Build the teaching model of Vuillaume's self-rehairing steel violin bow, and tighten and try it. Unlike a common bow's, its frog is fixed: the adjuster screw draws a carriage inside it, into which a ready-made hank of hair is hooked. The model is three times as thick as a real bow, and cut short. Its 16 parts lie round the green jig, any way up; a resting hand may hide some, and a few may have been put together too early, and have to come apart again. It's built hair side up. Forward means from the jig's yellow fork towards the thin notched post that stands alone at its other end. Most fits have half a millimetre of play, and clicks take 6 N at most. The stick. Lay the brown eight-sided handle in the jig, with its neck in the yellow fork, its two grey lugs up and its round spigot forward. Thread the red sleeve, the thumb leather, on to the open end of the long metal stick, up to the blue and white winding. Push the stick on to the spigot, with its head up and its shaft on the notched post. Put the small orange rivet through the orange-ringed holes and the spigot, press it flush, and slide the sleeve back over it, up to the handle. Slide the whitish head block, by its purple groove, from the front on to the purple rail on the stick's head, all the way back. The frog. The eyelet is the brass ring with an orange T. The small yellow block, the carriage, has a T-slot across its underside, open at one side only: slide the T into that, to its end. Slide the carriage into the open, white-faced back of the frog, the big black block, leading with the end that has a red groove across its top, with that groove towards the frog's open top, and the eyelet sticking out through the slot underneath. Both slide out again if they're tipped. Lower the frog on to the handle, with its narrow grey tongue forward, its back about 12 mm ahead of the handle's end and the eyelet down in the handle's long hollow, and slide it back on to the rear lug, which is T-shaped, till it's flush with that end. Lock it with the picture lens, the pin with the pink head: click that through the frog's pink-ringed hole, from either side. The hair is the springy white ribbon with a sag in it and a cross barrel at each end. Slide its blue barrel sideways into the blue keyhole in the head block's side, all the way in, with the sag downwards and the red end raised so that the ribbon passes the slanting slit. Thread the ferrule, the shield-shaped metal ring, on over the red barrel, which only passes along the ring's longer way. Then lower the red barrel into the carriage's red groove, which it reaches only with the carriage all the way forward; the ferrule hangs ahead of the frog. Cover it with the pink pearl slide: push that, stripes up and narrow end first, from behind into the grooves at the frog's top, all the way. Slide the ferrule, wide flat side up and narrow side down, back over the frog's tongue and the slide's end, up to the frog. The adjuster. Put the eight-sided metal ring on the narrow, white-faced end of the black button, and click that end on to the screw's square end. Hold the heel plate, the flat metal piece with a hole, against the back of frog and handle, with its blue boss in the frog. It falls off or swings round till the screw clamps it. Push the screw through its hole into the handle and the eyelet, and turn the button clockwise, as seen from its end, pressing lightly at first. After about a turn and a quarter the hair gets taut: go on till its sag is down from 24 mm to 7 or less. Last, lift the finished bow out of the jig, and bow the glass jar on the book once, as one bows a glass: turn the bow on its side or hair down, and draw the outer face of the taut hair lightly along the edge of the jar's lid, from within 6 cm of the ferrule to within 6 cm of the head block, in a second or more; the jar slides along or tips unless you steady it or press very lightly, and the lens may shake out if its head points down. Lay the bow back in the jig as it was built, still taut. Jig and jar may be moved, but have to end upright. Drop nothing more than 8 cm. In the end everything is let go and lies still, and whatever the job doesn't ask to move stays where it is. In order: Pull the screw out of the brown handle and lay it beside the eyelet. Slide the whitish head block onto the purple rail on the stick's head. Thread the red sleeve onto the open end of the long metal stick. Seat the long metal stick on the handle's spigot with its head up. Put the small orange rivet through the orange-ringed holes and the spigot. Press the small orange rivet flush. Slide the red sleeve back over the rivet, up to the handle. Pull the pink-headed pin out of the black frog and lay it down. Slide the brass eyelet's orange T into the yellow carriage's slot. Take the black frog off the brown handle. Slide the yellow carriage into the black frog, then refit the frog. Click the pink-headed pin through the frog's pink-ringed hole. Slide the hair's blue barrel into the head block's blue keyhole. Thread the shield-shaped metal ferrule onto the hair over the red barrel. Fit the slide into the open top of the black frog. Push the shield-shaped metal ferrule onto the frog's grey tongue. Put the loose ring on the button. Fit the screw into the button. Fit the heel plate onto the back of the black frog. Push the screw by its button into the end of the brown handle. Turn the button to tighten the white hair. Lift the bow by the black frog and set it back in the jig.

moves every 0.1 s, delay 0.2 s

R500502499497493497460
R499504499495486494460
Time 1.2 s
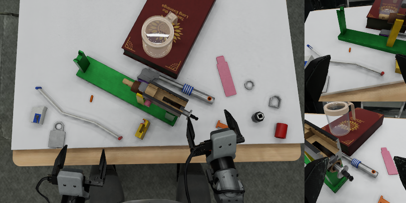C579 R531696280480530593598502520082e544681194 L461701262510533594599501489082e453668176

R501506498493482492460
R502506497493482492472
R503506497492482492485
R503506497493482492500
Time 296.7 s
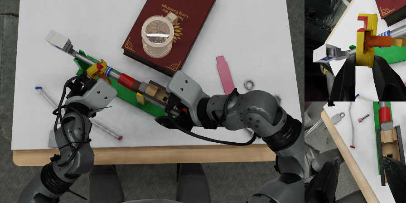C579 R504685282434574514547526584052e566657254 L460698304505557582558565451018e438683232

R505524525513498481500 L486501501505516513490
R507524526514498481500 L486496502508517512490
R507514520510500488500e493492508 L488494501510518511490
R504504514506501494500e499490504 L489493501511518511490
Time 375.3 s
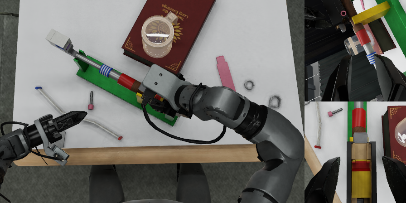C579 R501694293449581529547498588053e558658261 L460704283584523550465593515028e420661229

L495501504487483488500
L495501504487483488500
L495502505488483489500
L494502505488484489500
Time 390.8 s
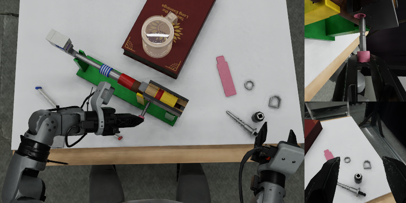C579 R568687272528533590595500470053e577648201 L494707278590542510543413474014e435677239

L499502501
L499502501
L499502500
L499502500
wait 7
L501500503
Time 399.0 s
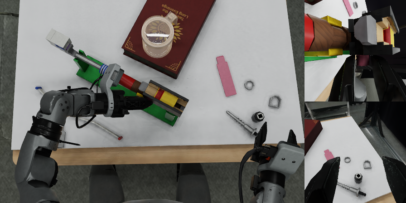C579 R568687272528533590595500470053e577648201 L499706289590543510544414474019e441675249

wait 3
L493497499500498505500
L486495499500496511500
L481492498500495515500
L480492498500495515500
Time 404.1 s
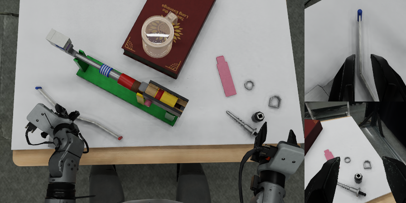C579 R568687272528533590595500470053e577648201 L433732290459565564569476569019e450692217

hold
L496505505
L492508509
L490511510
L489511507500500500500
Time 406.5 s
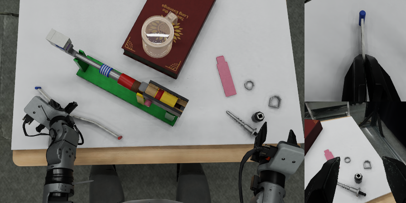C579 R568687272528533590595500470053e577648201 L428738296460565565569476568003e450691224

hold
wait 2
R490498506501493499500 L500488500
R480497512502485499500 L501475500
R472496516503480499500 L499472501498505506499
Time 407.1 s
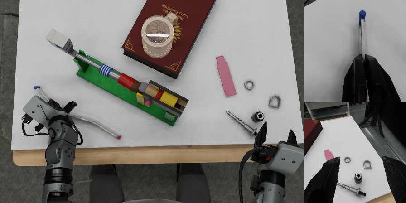C579 R568687272528533590596500471053e577648201 L428738296459565564569476568003e449691224

R471497516503479498500 L496478502495511511499
R469497517503479498500 L494484501493514514499
R468497517502478498500 L496487500492515514499
R467498517501479499500 L496486500492515515499
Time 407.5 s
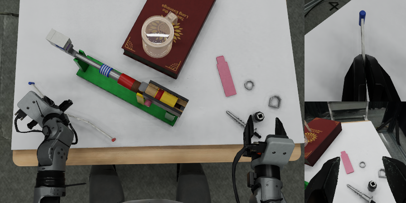C579 R558685278507529595600500493053e578648205 L426729297459563565576484563003e445689223

R467499517501479499500 L495486500492515516499
R466499518501480499500 L495486500492515516499
R466500518500480498500 L495486501493514516499
R465500518500480498500 L495486501493514516499
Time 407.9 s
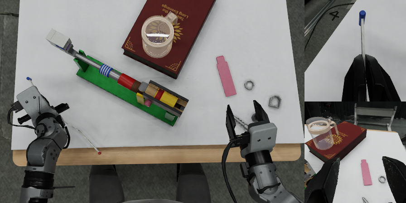C579 R544682286477524594597498524053e580650213 L424724297460562567588507546003e438685223

R465501518500480498500 L495485502493514516499
R479503511499487499500 L496490501495509511499
R479504511498487499500 L496491501496509511499
R474500515500484499500 L495489501495510513499
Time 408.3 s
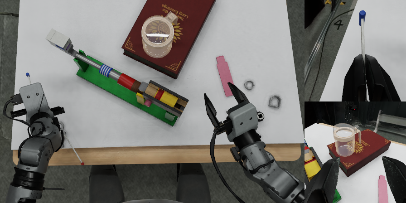C579 R532681292456523587589496546053e579655221 L422720297460561569592527529002e433681224

R479498514501488499500 L495489502497508511499
R480502512499488498500 L496490502496508511499
R474499515500484498500 L494488502495510513499
R468495521502480499500 L492485502494512517499
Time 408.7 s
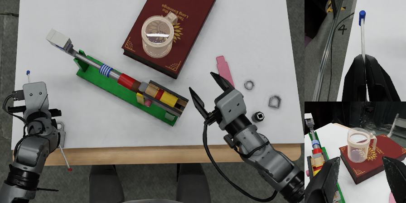C579 R524681296442523578580495560053e577659228 L422717297461560570591539517003e429678225

R469498520501480498500 L494486502494513517499
R470499520502480498500 L495486502494513518499
R470498520502480497500 L494486503494512518499
R472498520502480498500 L494486503494512518499
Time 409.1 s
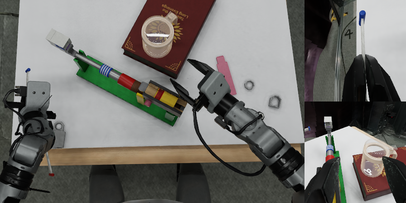C579 R513679302426521564564494577053e574663238 L420713298461558572584555501003e426674226

R474497519502481498500 L494486502493512518499
R476496519503481498500 L494486502494512518499
R477492519504480499500 L495487503494512518499
R487493514503488499500 L495487503494512519499
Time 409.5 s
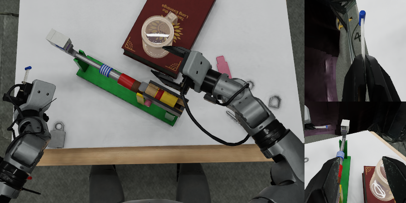C579 R501679308412521542542492591053e566665249 L419709299461556573569570483003e423668228

R497495508502496499500 L495487503494512519499
R501493504 L495487503494512519499
R499490504 L495487504495512519499
R499490504 L496487504495511519499
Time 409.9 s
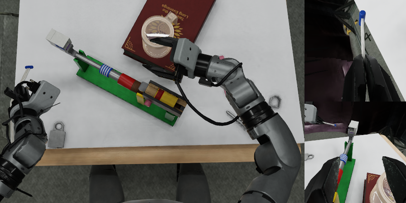C579 R497680311408523530529490595053e559665256 L418705300462554575547581465003e421662230

R499489504 L496487504495511520499
R499489504 L496487504495511520499
R499489504 L495487503495511520499
R499489504 L496488503495511520499
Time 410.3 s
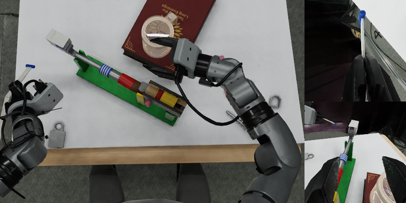C579 R497680311408523530529490595053e559665256 L418702301463552577525585454003e420658232

R499489504 L497488504495511520499
R499490504 L497491503497508514499
R500493503 L496491503497507514499
R500495502 L497490504497509516499
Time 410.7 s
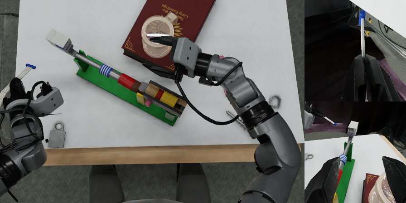C579 R497679312407523530528489595053e559664256 L419699302463550578500584446003e420654234

R500495502 L498489505499507512499
R500495502 L498491504498507513499
R500495502 L499490505497509516499
R500495502 L498489505498507513499
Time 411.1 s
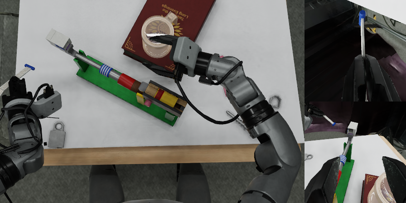C579 R497679312407523530528489595053e559664257 L418697302463549579483580443003e420651235

R500495502 L497493503500503507499
R500497501 L498496503
L498494504502500502499
L498494504
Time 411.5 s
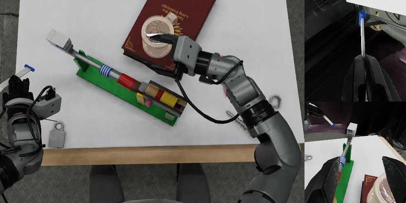C579 R497678312407522530529489595053e559664257 L419696302463548580470575441003e420650235

L498494504503500501499
L498493505503500501499
L498493505503500501499
L498493505503500501499
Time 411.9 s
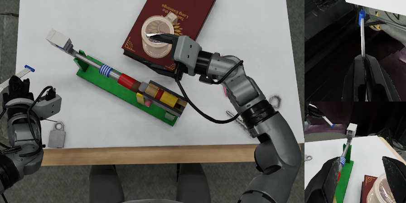C579 R497678312407522531529488595053e559664257 L419696302463548580469574441003e420650235

L498493504503500501499
L498493504503500501499
L498493504503500501499
L497494504503500501499
L497493504503500501499
L497494504
L497495503
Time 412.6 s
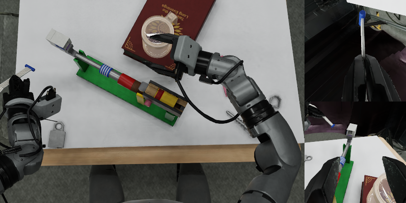C579 R497678312407522531529488595053e559664257 L419696302464548580469575442003e420650235

L497495503
L498495503
L497495503
L497495503
L497495503
L497495503
L497495503
L497495503
L497495503
L498496503
L498497502
L499498501
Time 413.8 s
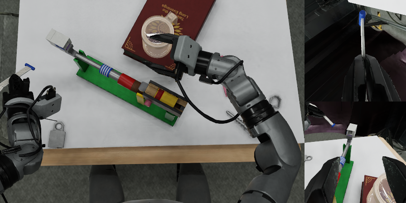C579 R497678312407522531529488595053e559664257 L419695303464547581469576442003e420650235

L501497502498504507499
L502494503496508514499
L502494503494510518499
L501496501492510519499
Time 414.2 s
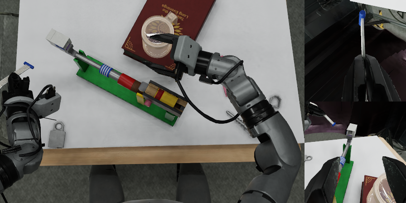C579 R497678312407522531529488595053e559664257 L419694304464545582464574443003e420649236

L502497501492511520499
L502498501492511520499
L503499501492511520499
L503498501493510520499
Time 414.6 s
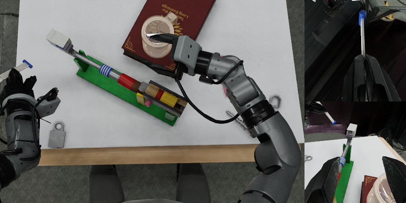C579 R497678312407522531529488595053e559664257 L420691305465543583442559445003e420646236

L503498501493510520499
L503498501493510521499
L503498502493510521499
L504499502492510521499
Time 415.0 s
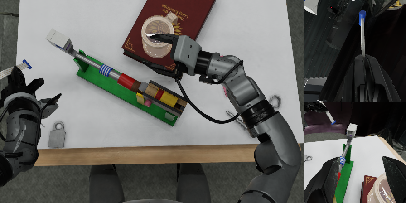C579 R497678312407522531529488595053e559664257 L421689306466540585421536451003e420644237

L503499502492509520499
L503499501493509520499
L503500501493509521499
L504499502493509521499
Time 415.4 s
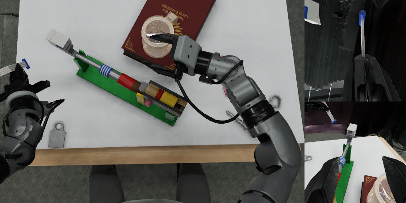C579 R497678312407522531529488595053e559664257 L423688307467539586409512460003e421642237

L505500502493509521499
L505500502493509521499
L505501502493509521499
L506501503493508521499
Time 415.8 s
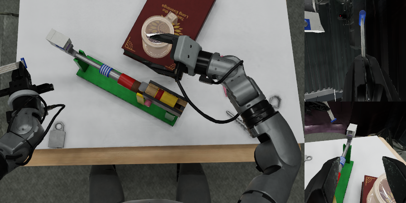C579 R497678312407522531529488595053e559664257 L425687308468536587405487471003e421641238

L507502503493508521499
L507502502493508521499
L506502502493508522499
L507502502493508522499
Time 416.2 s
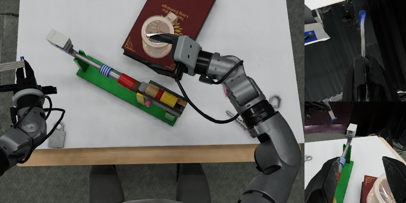C579 R497678312407522531529488595053e559664257 L427686309468535588408465481003e422640240

L508502502494508521499
L507502502494508521499
L508502502494508521499
L508503502493508522499
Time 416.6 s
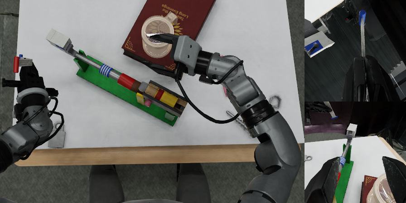C579 R497678312407522531529488595053e559664257 L430686310468532589421439494003e424638243

L508503502493508522499e510493515
L508503501494507522499e511493516
L506505500494507522499
L505507499493506522499
